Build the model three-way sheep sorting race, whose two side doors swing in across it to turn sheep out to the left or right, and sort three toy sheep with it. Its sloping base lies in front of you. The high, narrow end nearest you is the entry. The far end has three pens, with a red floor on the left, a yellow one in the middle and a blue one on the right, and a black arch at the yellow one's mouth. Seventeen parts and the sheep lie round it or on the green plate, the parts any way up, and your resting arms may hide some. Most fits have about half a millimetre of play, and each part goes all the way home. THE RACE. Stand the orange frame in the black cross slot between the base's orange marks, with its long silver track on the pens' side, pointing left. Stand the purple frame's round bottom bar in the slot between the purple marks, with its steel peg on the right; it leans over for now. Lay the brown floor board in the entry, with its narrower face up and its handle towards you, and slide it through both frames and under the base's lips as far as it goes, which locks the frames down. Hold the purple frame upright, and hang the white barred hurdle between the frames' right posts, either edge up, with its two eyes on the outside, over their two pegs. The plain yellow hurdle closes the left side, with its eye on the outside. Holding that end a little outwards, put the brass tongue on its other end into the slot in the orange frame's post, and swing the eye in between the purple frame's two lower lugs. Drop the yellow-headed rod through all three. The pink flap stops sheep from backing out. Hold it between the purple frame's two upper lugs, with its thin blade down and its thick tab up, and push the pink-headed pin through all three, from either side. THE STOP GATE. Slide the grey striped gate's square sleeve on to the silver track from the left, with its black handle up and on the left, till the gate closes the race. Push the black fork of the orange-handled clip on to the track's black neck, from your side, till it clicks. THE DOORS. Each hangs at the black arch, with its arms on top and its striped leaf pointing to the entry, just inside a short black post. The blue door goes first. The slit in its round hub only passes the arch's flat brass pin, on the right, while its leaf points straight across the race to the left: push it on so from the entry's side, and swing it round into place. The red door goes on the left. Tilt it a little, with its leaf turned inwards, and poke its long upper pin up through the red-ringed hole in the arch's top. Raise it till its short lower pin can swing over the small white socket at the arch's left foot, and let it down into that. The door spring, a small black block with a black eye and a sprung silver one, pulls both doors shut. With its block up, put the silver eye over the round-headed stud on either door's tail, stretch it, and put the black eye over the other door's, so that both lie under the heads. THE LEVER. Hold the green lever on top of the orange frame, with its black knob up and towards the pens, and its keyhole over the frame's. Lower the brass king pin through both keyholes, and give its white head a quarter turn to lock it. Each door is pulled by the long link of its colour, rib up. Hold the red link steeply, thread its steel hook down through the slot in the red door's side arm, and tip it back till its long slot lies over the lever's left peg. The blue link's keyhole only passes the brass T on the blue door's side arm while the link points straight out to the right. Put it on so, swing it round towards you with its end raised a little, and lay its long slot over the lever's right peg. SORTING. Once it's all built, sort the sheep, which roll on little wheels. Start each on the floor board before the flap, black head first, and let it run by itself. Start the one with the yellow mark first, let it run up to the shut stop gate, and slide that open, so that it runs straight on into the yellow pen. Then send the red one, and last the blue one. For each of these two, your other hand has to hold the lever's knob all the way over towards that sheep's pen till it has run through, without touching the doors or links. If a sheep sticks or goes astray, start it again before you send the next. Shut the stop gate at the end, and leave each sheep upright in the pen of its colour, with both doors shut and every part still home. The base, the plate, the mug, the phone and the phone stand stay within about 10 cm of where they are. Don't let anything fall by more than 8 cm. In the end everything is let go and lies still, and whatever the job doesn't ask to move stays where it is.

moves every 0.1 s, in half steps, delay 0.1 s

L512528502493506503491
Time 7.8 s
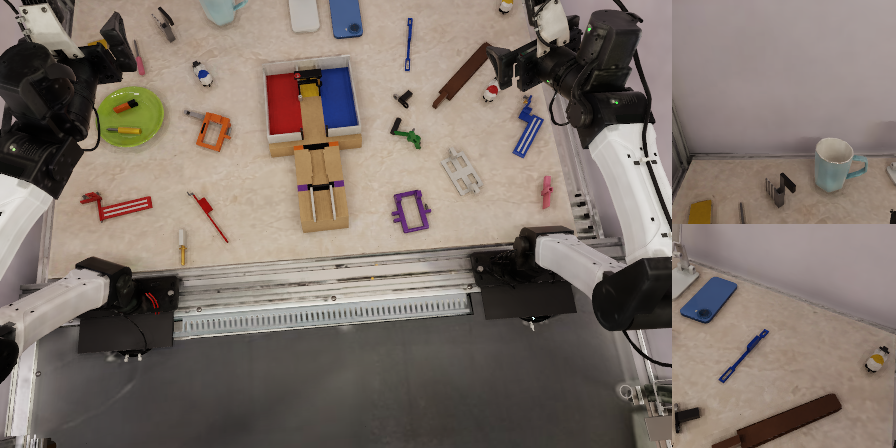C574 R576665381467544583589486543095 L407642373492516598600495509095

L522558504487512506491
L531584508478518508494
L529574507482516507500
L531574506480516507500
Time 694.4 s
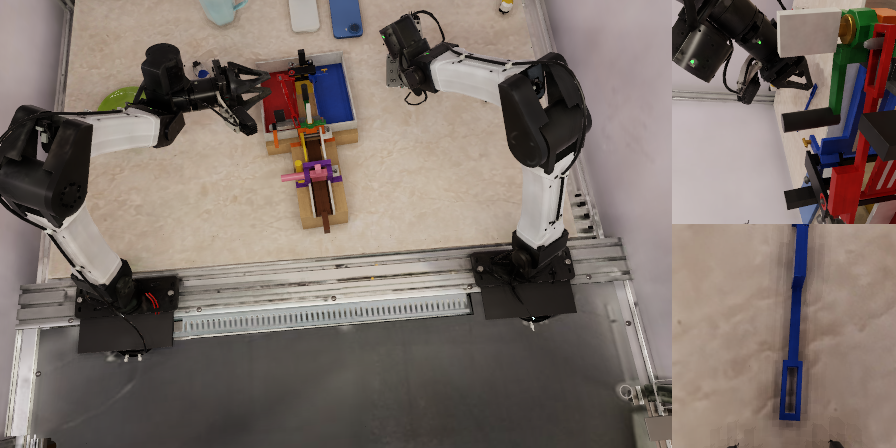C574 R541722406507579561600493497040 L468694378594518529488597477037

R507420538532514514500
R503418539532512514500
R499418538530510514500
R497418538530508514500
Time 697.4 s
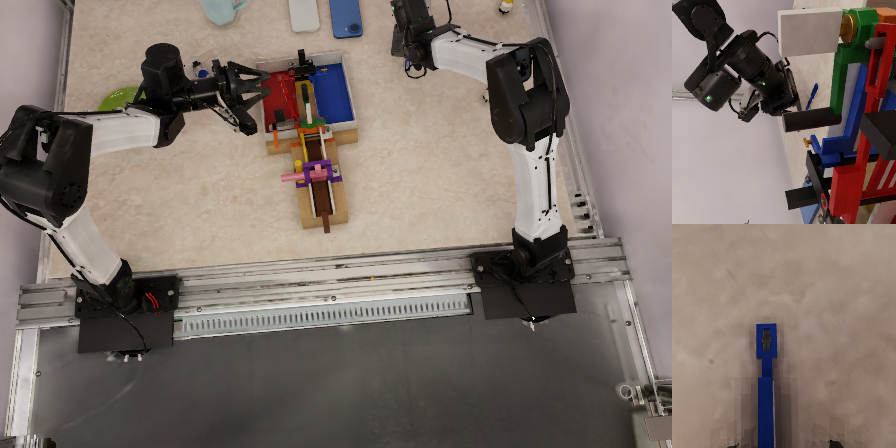C574 R546725429509572569599499488040 L468694378594518529488597478037

R486490534506494503500
R486488534506494503500
R486490532506494503500
R488488530506494503500
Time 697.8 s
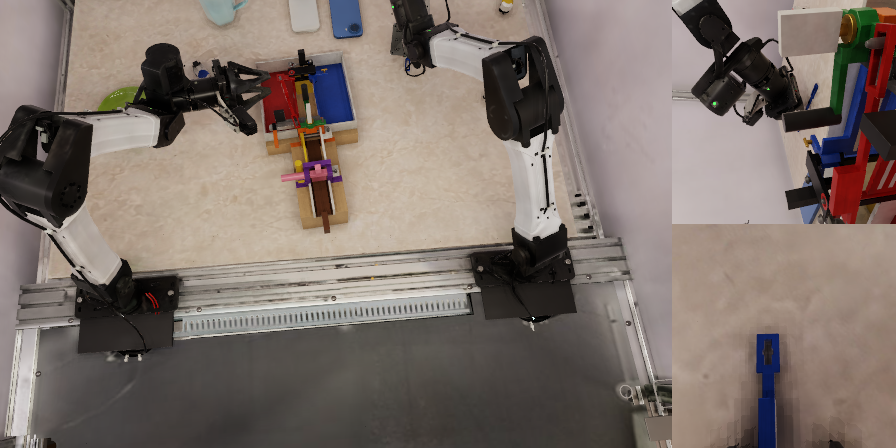C574 R546727432509572569599499488040 L468694378594518529488597478037

R486486530508494503500
R486490530506496503500
R488494530506496503500
R487494526504496503500
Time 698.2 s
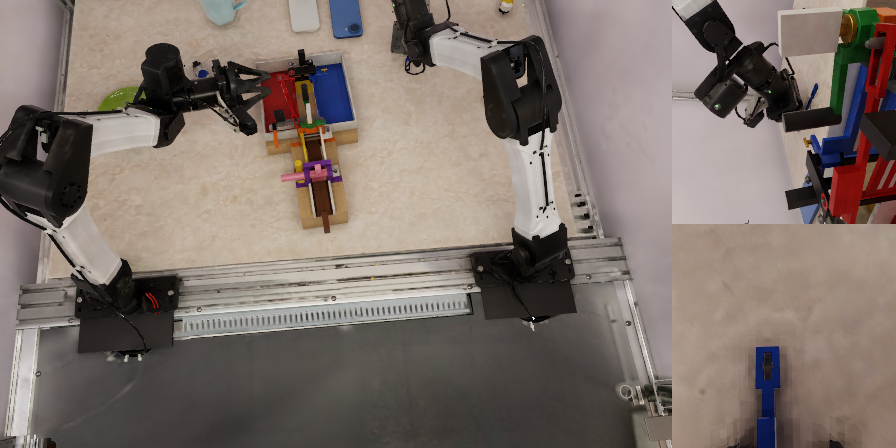C574 R546728434509571570599499488040 L468694378594518529488597478037

R489494518504496503500
R490494512
R490494510
R490494510
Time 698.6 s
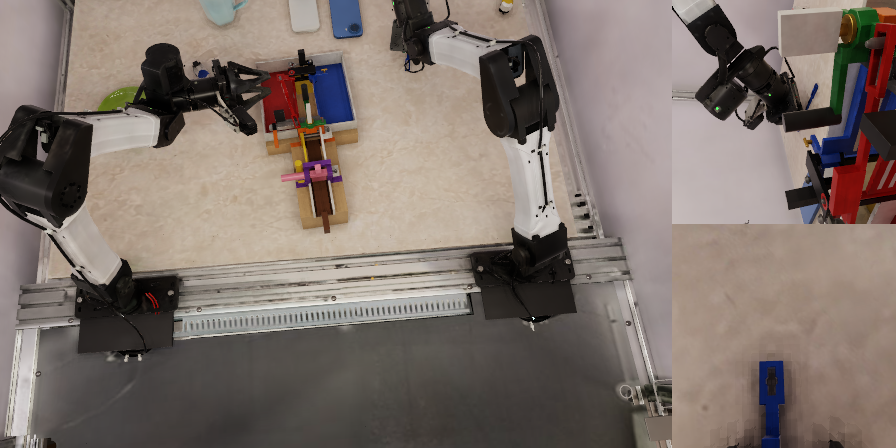C574 R545728435508571570599500488040 L468694378594518529488597478037

R490494510
R490494510
R492494509
R495494505
R497494504
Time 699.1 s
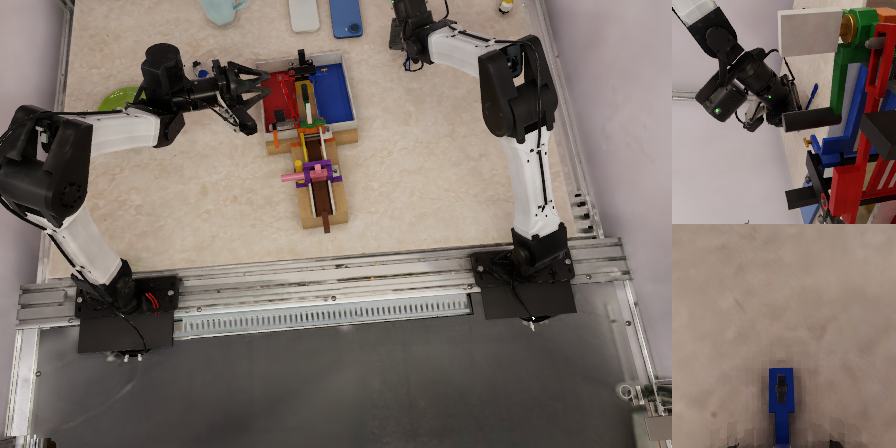C574 R544728436507570571599501490040 L468694378594518529488597478037

R498494502
R500494502
R500494500
R500494500
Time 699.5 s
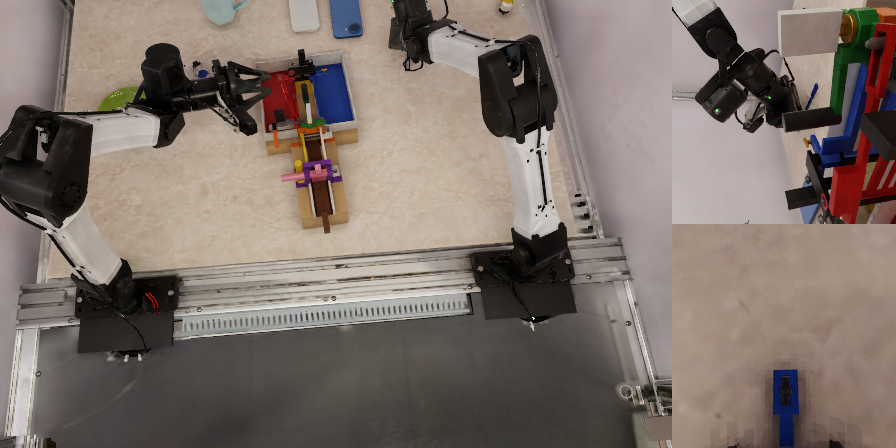C574 R544727437506570571600501490040 L468694378594518529488597478037

R502494500
R500496500
R500496500
R500496500
R500496500
R500496500
R500496500
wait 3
R502498500500500500460
R500498500500500500460
R502496500500500500477
R500498500500500500495
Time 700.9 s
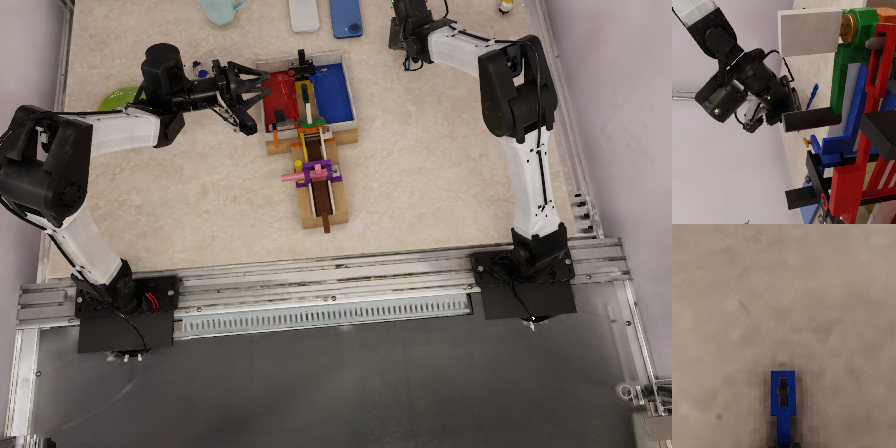C574 R544727437506570571600501490006 L468694378594518529488597478037

R500498500500500500495
R500496500500500500495
hold
hold
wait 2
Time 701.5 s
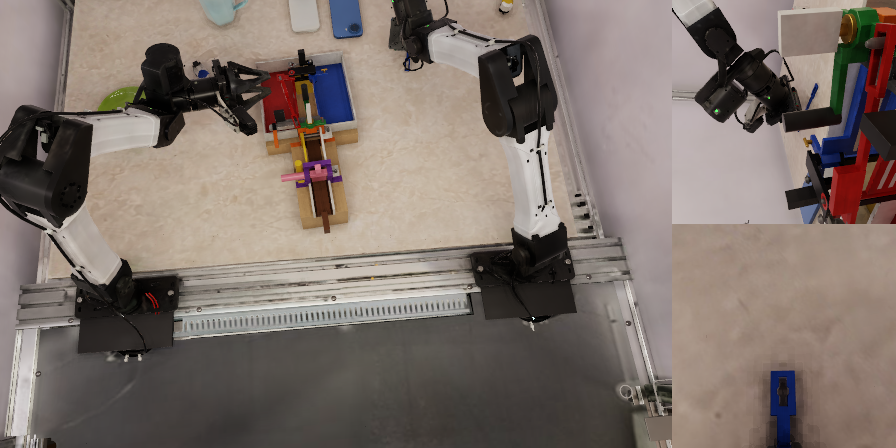C574 R544727436506571571600501490006 L468694378594518529488597478037

R499478494496496497495
R498458489493492495495
R482442487489478492495
R466428486487466492495
R448430482487454494495
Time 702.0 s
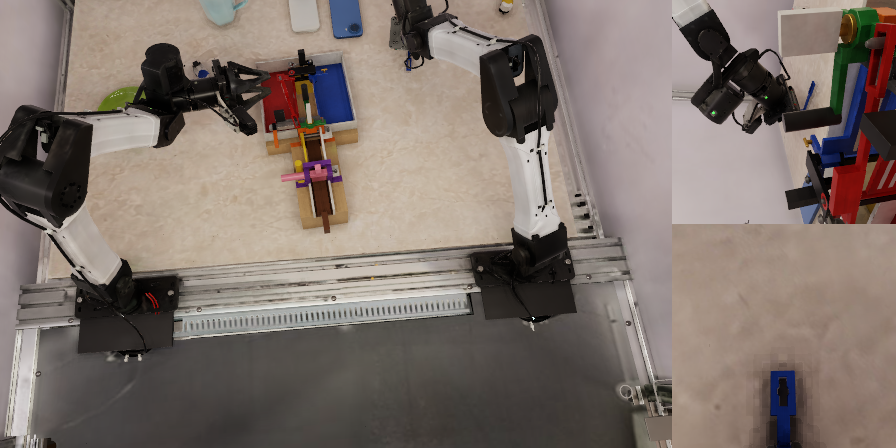C574 R544726436507573568600497494006 L468694378594518529488597478037

R437440476485446493495
R435460468483442493495
R434476461479440490495
R431484457481436492495
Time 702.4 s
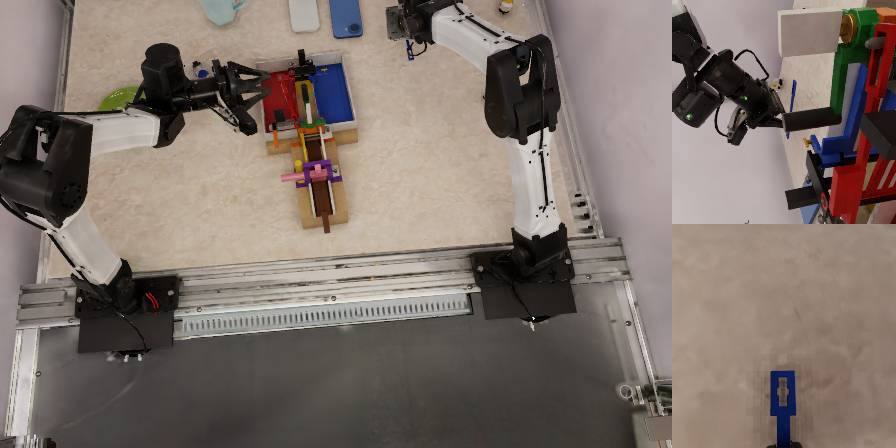C574 R539718435496577564599494514006 L468694378594518529488597478037

R427484454481434492495
R428494450483434495495
R430498448483434495495
R431502447482434497495
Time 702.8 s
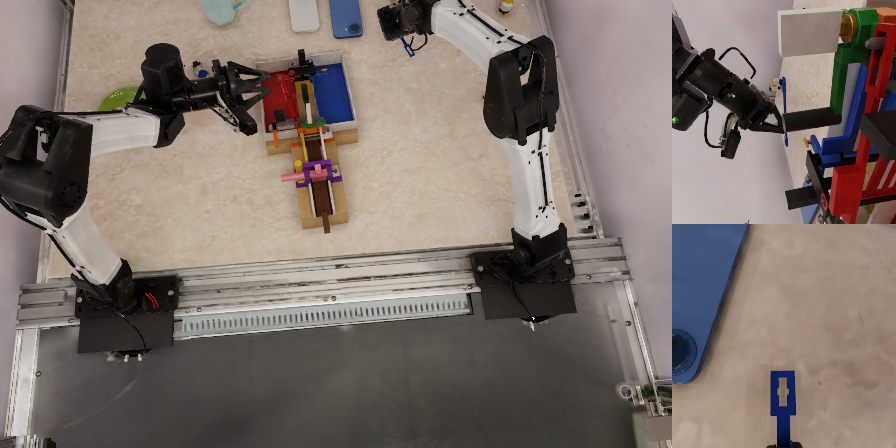C574 R531714431483581556591492540006 L468694378594518529488597478037

R431504443482434497495
R432508441484432497495
R433520435482432499495
R433526431482432499495
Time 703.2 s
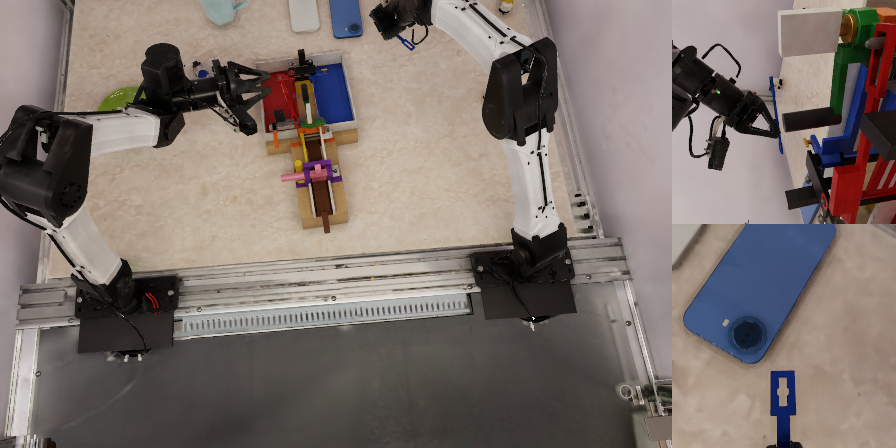C574 R523709426469583546575491565006 L468694378594518529488597478037

R436526429482432501495
R436520427483432503495
R436516425485432505495
R437512423486432508495
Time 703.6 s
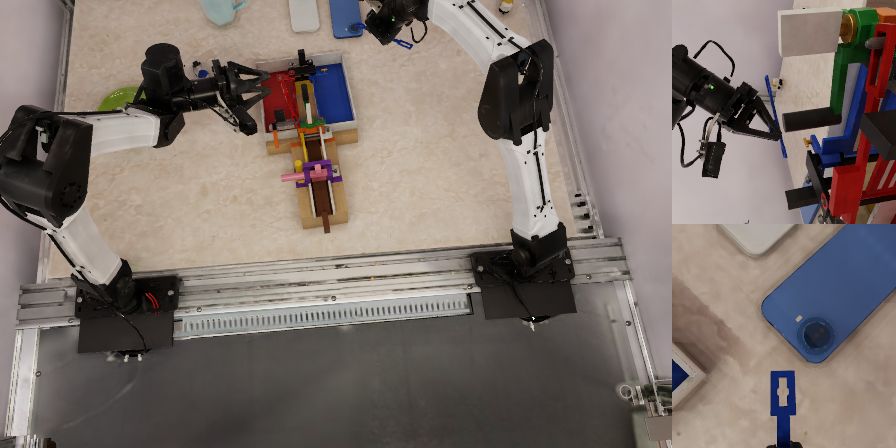C574 R518707421460585535557493582006 L468694378594518529488597478037

R439510422486430510495
R440506418488430512495
R442504418487432514495
R444502417487436516495
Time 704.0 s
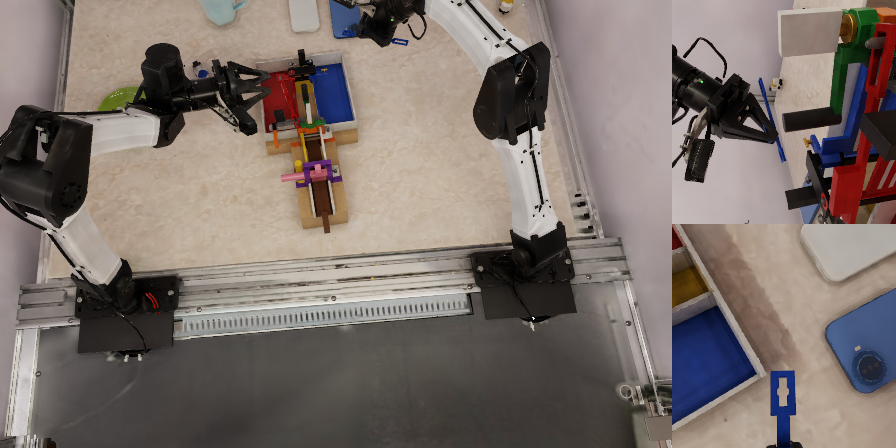C574 R511704414450584522533495594006 L468694378594518529488597478037

R446498419489438518495
R450498420490442519495
R455500423489446518495
R461504436489456516495
